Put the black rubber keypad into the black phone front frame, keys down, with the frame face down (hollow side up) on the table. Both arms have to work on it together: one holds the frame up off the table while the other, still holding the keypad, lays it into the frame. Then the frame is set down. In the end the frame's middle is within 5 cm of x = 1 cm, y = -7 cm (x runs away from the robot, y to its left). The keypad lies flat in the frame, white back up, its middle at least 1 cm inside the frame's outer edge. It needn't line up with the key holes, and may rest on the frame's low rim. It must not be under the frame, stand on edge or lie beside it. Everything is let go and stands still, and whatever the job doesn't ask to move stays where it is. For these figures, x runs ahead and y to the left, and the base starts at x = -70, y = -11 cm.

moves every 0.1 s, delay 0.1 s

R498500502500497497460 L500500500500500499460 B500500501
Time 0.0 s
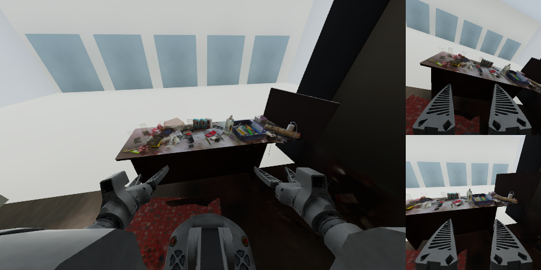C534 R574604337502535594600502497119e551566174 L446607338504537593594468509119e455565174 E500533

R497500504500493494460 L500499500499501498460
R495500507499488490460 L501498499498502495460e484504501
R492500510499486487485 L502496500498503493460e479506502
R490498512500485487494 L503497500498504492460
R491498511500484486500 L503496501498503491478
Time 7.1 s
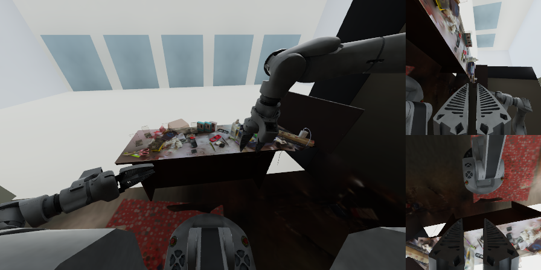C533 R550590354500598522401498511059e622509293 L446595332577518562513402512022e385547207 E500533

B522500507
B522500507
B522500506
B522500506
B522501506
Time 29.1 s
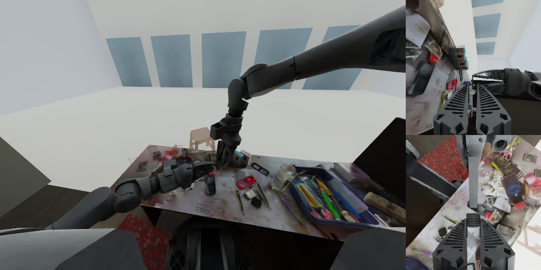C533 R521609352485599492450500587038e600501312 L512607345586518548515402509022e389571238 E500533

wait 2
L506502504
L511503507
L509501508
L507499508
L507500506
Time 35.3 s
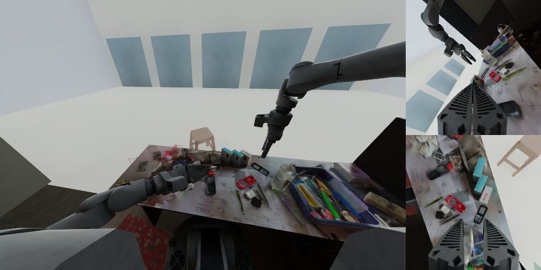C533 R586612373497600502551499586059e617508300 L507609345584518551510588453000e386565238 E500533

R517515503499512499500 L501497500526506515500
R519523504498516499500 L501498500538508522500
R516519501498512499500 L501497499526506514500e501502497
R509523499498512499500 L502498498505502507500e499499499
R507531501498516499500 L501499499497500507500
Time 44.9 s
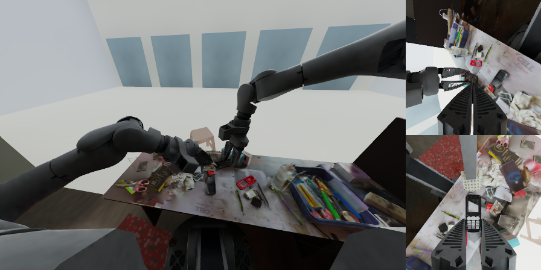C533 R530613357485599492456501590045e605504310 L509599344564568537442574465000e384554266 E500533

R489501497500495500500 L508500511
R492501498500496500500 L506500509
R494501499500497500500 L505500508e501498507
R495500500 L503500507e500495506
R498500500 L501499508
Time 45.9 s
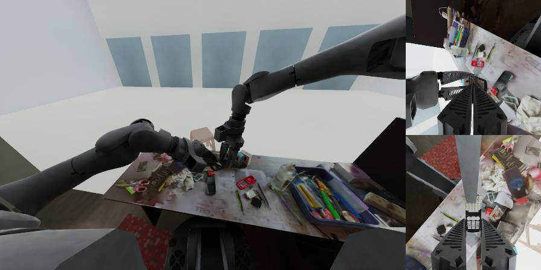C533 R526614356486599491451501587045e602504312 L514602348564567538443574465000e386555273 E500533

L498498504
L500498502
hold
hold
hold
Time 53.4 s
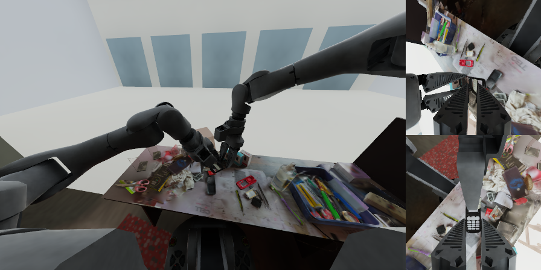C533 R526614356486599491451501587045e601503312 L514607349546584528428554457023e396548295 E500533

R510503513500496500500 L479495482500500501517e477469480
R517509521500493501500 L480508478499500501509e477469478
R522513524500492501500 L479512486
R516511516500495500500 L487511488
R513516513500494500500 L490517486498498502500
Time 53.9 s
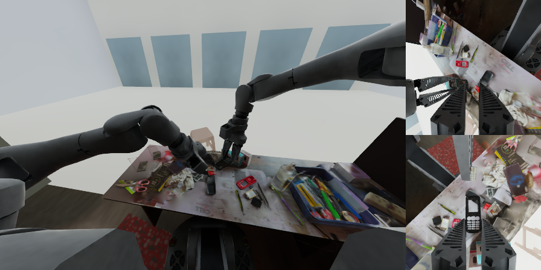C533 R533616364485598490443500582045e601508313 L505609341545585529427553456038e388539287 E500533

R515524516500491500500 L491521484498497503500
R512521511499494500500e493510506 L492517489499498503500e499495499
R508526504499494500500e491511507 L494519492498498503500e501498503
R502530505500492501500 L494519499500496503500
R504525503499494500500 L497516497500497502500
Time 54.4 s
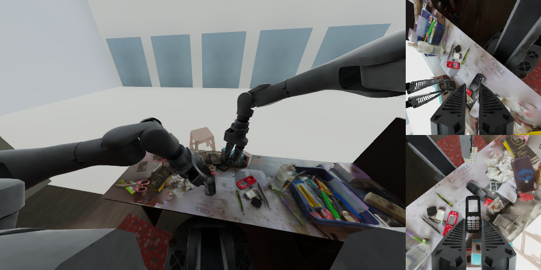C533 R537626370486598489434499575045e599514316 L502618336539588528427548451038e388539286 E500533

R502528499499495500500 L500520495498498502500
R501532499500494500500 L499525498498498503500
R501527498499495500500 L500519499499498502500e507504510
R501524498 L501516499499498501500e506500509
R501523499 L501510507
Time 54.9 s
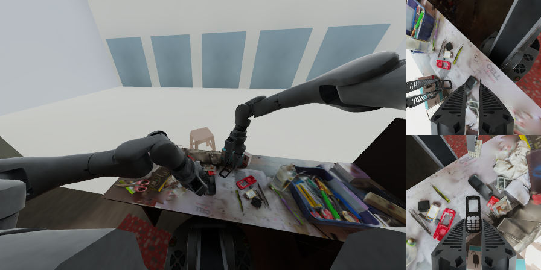C533 R538639370487598486428500570045e596523318 L501630333534590526427543446038e391545289 E500533

R501521498 L501512505501499501500
R501517499 L501512502
R501514499 L501510500500499501500
R501512499 L500507500e503495507
R502510499 L501505499e502491507
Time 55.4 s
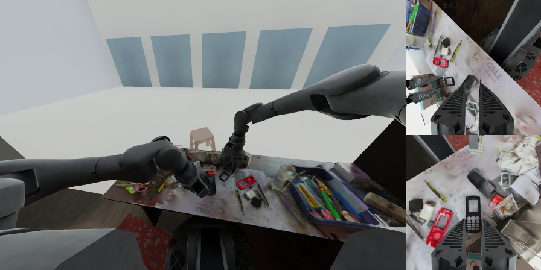C533 R537647370487598486428500570045e594527319 L501636333532591526428541445038e392546291 E500533

R502509499 L501499506
R502508499 L501501503
R502508499 L500503501
R502508500 L500504501
R501507499 L501503501e501494504
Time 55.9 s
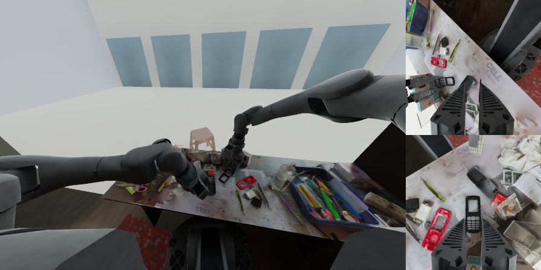C533 R538649370487598486428500570045e594529319 L501636334532591527428542445038e393544293 E500533

R501504499 L501502500e501493504
R502503499 L500496505
R502502500 L500498502
R502502500
R502502499
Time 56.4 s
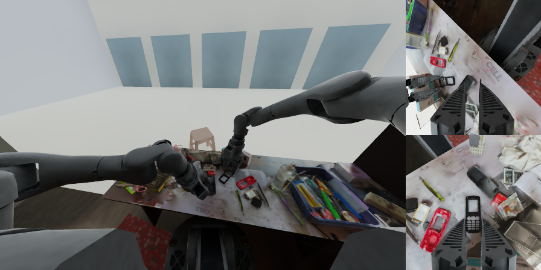C533 R538650370487598486428500569045e593530319 L501637335532591528428542445038e393543294 E500533

R501502499
hold
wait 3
R501500500500500500516 L500504499
R501500500500500500516 L500509499
R500500500500500500510 L498510499
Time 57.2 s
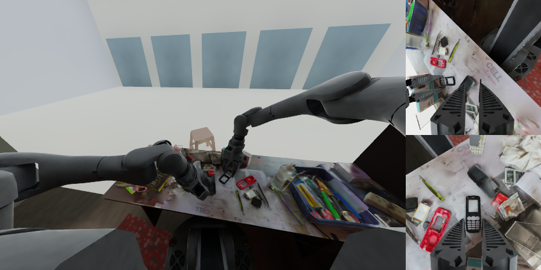C533 R538651370487598486428500569058e593530319 L501638334533591527428542445038e393543294 E500533

L497509499
L493507498
L490506496e494494495
R500494500 L490505495e494493494
R500488500 L491501499
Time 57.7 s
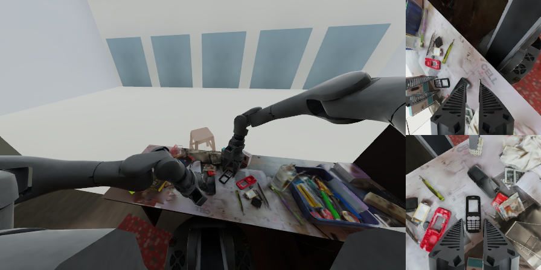C533 R538651370487598486428500569059e594529319 L498642331533591526428542445038e391543291 E500533

R500475501501501499500 L491503498
R500465501502503498500 L491504497
R499474502502502499500 L494503498
R499474502503503498500 L495505499
R499467499504505496500 L494507498
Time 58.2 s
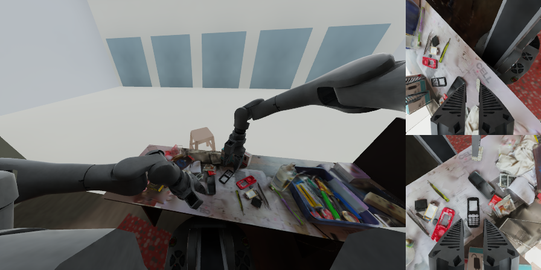C533 R539639370490599489429501570059e596520318 L495644329533591527428542445038e389542288 E500533

R497473500503504498500 L495505498
R497473500503503498500 L495505499
R497470497503504496500 L496506499
R496474498503503497500 L496505499
R496478497503503498500 L495506498
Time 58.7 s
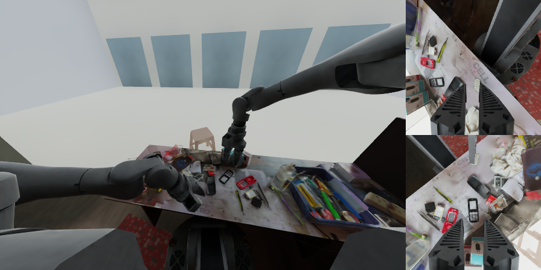C533 R538627369495600495433500574059e597510316 L494645329533590527428543446038e388542286 E500533

R496481496502503498500 L495506498
R496482497502503498500 L494507498
R496485497501502498500 L494507497
R496487497501501499500 L494508497
R495490498 L494508497
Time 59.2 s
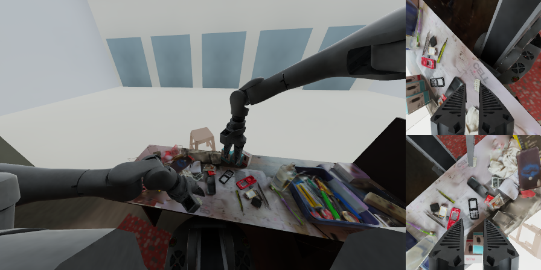C533 R537620368499600499435500576059e597503315 L494645329534590528428544446038e387541285 E500533

R495491498501501500500e495488499 L494508497
R495492498e495488499 L493508497
R497492498501501499500 L493508497
R498493498 L493509496
R498493497500502499500 L493509496
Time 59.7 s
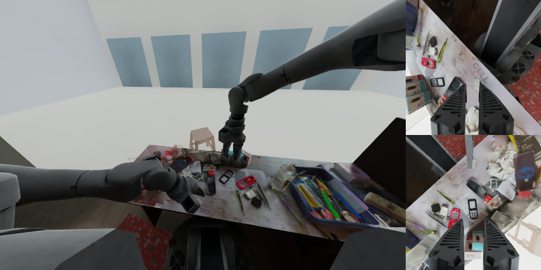C533 R536616368500600501436499577059e596499314 L494646329534589529428545447037e387541285 E500533

R498495497 L493509496
R498497498 L493509497
R498498498 L493509497
R497498498 L493509497
R497498498 L493508497
R498498499 L493508497
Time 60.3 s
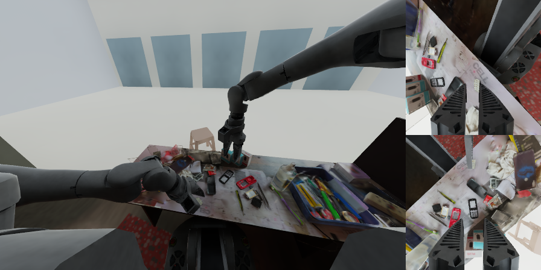C533 R536615367501600501437500578059e595498314 L494646329534589529428545447037e387541285 E500533

R498499499 L493508497
L493508497
L493509497
L493509497
L493508497
L493509497
L494507497
L494507497
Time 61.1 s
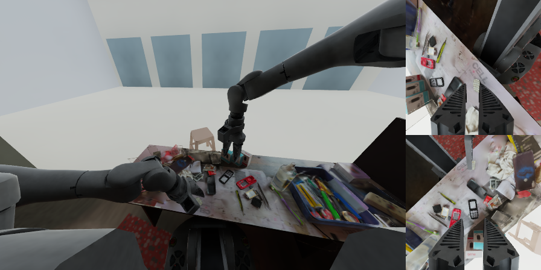C533 R535615367501600500437500578059e595498314 L494646328534589529428545447037e387542285 E500533

L494507497
L494507497
L494507497
L494507497
L494507497
L494507497
L494507497
L494507497
L496506498498499503514
L498505500497499503514
L499505501496500504523
L499506500496499504518
L498507500496499504523
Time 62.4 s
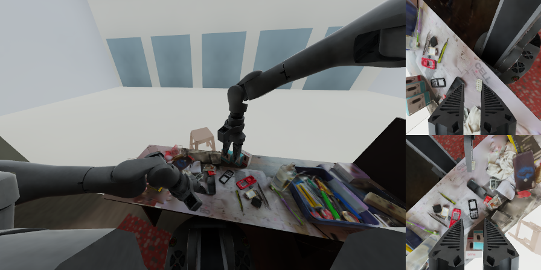C533 R535615367501600500437500578059e595498314 L496644330532591527427542447056e389542289 E500533

L498508500496499504518
L497510499496499504523
L497511499496498504518
L496512499496498505523
L496513499495498505518e512498516
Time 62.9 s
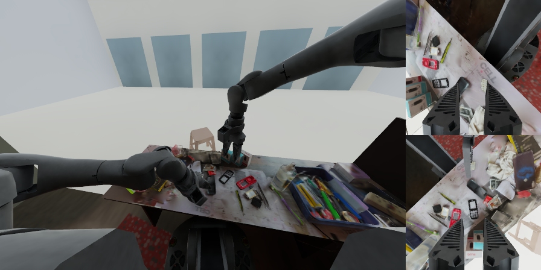C533 R535615367501600500437500578059e595498314 L499643332530592526426540446081e393543294 E500533

L495514498495499504524e511496515
L494514498496499504519
L492515496496498504513
L491517495496498505518
L492517496495499505517
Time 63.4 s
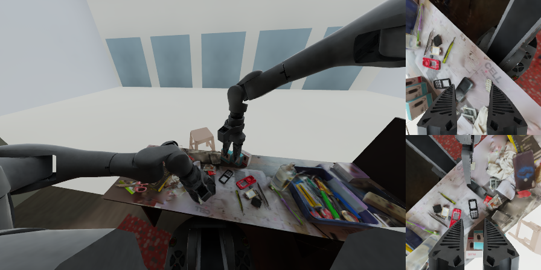C533 R535615367501600500437500578059e595498314 L502642335528593524425537445104e398541301 E500533

L491518495495499504512e508494510
L488518493496499503507e503494505
L487518494497498503506
L487518493497498503506
L487518492497499503506
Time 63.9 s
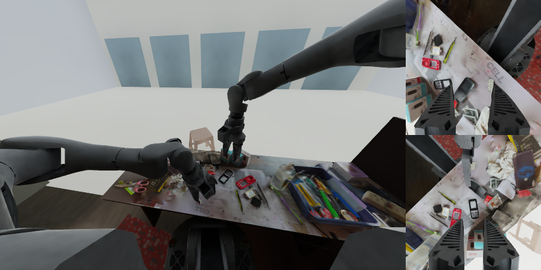C533 R536615367501600500437500578059e595498314 L503642336526594523424535445113e401539304 E500533

L487519492497499503506
L487519492497499503506
L488518492497499503505 B500500505
L488518492497499503505 B500500506
L487518492497499503505 B500500506
L487518492497499503505 B500500506
L487519492497499503505 B500500506
L487519492497499503505 B500500506
L488518492497499503505 B500500506
L500500500500500500505 B500500500
L500500500500500500505
L494501496500500500505
L494502496
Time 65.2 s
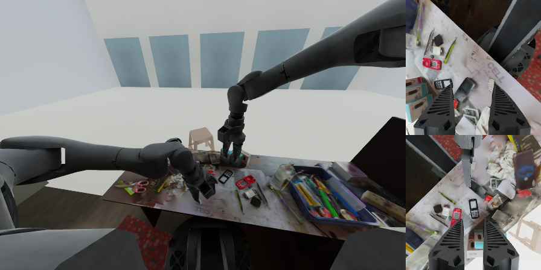C533 R535615367501600500437500578059e595498314 L503641336527594523425535445116e401539304 E500533

L496503497e499500499
L498502499
L497502499
L497502499
L497503499
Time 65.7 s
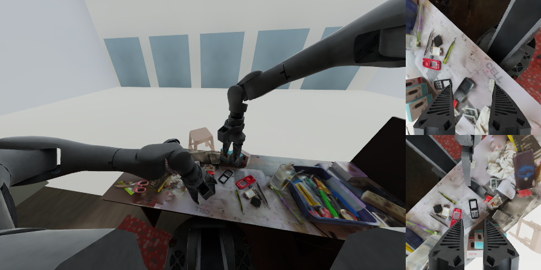C533 R535615367501600500437500578059e595498314 L502641335527593523424536445117e400538303 E500533

R500499501 L498491499
R500498500499500501500 L499479500
R500495500499501502500 L504467506504500495500
R500492500498502503500 L506465509507501489500e475482475
R500494500 L502477506505501491500e479486478
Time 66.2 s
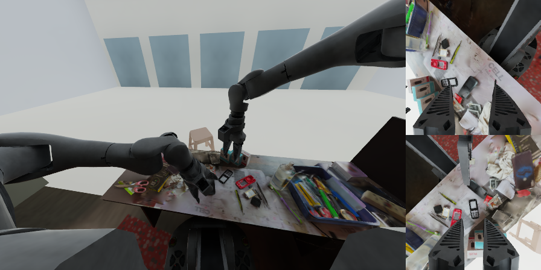C533 R535613367499600499438500579059e596497313 L505630335534590527427543447118e396534299 E500533

R499491500498501503500 L503479510507501491492
R498487499497502504500e504494496 L510474513509502486492
R498485498497503505500e504493495 L513473516510502484484
R499485497497503504500 L512477517509502485484
R497487495497503505500 L514478518510503485484
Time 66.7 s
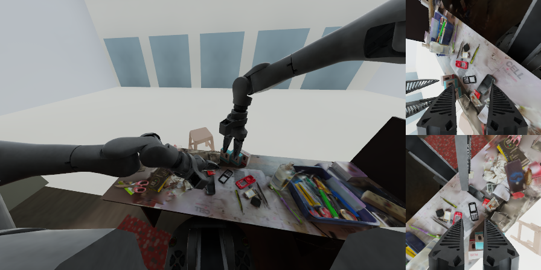C533 R534607365492600494441500581059e598496312 L511617342556574537439567459095e386530286 E500533

R495488493497503505500 L515479520510502485484
R493490491497502505500 L514481519509502486484
R493493491497502504500 L512484516508502488484
R494495492497502503500 L509489513506501491484
R493497491497502504500e501494497 L504496507507501489484
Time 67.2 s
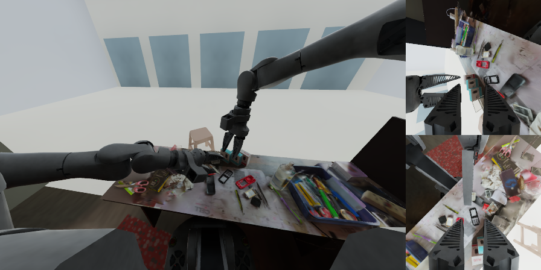C533 R531603362485598490445500583059e601496310 L518607350572553545455585472066e383530280 E500533

R492498490497502505500e502494496 L501500502509500487484
R495498493499501503500 L497506498505500492484
R496500494498501502500 L498506498503500493484
R497501493498502502500 L499503500505500492484
R497502493498502502500 L498505499505500493484
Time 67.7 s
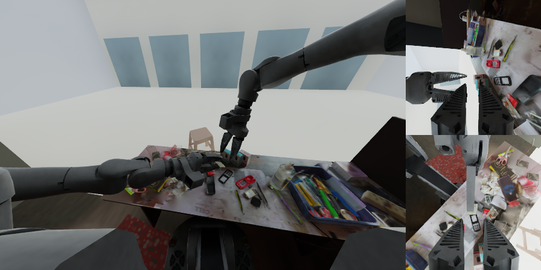C533 R527602358478597487447499585059e602494309 L519605352581531550474595483029e383535278 E500533

R498501495 L499504499503500495487
R499501496498501502500 L500504499504500493494
R498502496498502502500 L501502498506501491500
R497502495498501502500e500497499 L501504497506501491500
R498502496e499496499 L501504498503500495500
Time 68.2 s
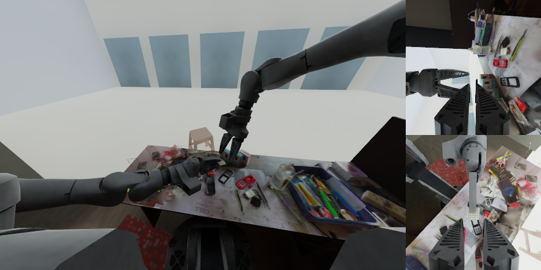C533 R526603355475596485450500586059e603495308 L519604352584514552488599492016e384540278 E500533

R499501498 L501505498503500495500
R499501498500501501500 L500502500505500493500
R500501498 L500504499503500496500
R502501499 L501504498
R502501500 L501502499
